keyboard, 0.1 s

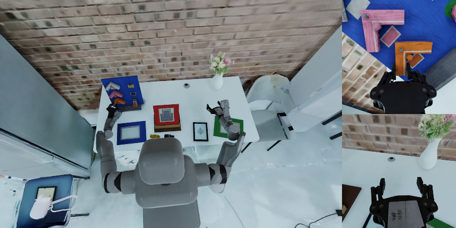R 271 1000 607, -28 28 92, 96 -1 29, 70. L -447 1140 702, 6 0 100, 72 69 -5, 22. Camera 1220, -1 88 47, 100 1 0

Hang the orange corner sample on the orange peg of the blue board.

L> z13
